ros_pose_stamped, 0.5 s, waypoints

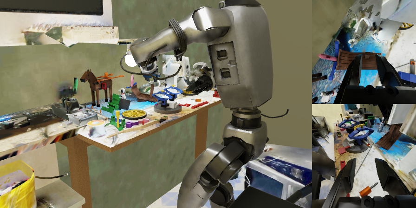R 208 -101 53, 32 90 -31, 94 -34 -1, 37. L 338 -6 94, 37 -62 -70, -90 -42 -11, 27. Camera -363 749 302, 64 -71 -29, -74 -67 0
right_pose: {position: {x: 0.2083, y: -0.1008, z: 0.0528}, orientation: {x: -0.662, y: -0.463, z: -0.479, w: 0.343}}
right_gripper: {position: 0.0366}
left_pose: {position: {x: 0.3376, y: -0.0064, z: 0.0937}, orientation: {x: 0.764, y: -0.514, z: 0.353, w: 0.166}}
left_gripper: {position: 0.0267}

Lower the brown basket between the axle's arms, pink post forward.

right_pose: {position: {x: 0.2084, y: -0.1007, z: 0.0530}, orientation: {x: -0.662, y: -0.463, z: -0.479, w: 0.343}}
right_gripper: {position: 0.0372}
left_pose: {position: {x: 0.3462, y: -0.0151, z: 0.0725}, orientation: {x: 0.763, y: -0.515, z: 0.356, w: 0.161}}
left_gripper: {position: 0.0275}
